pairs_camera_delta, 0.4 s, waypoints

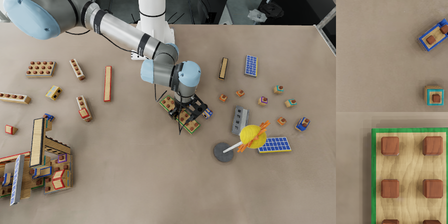R 55 8 761, -5 43 90, -73 60 -33, 64. L 735 -135 632, -5 39 92, -99 12 -11, 88. Camera 697, 5 -43 -90

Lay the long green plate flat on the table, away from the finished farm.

R: position x=+1 y=-2 z=-1 grip=+13
